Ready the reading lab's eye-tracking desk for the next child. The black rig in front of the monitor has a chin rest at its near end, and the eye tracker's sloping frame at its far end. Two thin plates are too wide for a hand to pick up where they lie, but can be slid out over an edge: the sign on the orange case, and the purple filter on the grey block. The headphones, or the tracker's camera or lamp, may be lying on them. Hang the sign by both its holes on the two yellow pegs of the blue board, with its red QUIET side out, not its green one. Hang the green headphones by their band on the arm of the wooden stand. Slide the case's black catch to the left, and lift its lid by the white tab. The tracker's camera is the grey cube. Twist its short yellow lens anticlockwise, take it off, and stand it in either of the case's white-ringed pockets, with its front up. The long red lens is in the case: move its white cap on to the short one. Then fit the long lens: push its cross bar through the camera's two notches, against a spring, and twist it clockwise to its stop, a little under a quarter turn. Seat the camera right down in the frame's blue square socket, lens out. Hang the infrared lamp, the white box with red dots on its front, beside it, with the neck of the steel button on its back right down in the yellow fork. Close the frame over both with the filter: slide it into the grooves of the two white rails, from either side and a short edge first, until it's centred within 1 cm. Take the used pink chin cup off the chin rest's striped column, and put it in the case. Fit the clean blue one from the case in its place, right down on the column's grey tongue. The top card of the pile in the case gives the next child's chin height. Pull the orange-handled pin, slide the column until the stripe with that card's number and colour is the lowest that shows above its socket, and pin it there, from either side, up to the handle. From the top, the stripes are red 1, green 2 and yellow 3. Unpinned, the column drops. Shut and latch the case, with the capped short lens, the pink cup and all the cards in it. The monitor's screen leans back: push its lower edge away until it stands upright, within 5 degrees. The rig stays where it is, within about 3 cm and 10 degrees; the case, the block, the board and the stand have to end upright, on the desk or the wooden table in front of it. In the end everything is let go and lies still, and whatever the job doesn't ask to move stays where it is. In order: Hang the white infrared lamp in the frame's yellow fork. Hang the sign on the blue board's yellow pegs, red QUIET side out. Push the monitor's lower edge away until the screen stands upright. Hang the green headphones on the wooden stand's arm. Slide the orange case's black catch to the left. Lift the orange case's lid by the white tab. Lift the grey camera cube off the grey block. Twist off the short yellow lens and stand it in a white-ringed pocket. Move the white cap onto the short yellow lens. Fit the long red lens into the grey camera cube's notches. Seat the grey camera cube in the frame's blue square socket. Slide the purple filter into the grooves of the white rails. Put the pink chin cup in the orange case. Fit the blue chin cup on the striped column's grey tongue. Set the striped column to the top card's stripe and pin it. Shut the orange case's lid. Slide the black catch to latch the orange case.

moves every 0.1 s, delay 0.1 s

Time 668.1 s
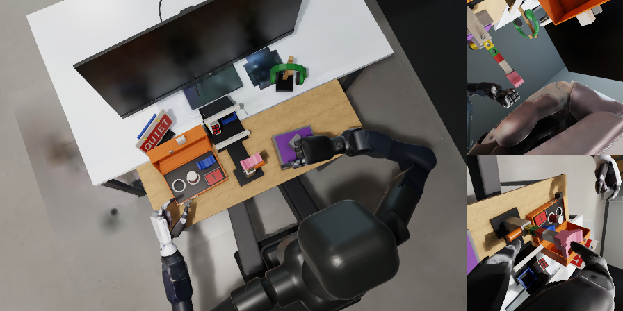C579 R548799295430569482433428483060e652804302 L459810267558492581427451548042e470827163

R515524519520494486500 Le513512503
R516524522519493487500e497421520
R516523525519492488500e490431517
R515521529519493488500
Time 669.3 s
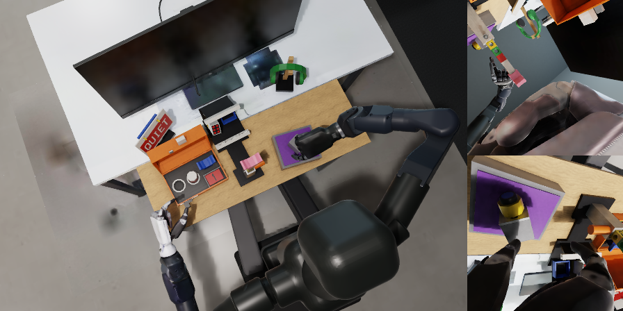C579 R562826315462591517426481436060e646759317 L459810267559492580428451548042e476832164

R505511507505497495500e487487505
R502506507504497497500
R502506508505497497500 Le509508505
R504510507505498496500 Le511510506
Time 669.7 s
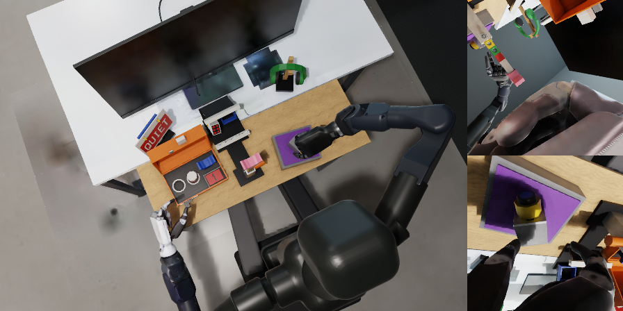C579 R564830319467592522428491431060e642756318 L459810267559492580428451548042e477833165

R505509505504498496500e488488504
R504508505503499497500e486485504
R502505506504498497500
R501503506504498498500 Le509507506
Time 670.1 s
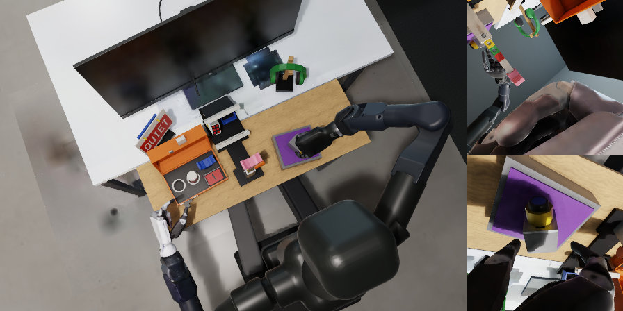C579 R566834320470592526430497429060e639753319 L459810267559491580427451548042e480835166

R503505505503498497500 Le510509507
R503505504502499498500e488489503
R502503502e489489502
hold
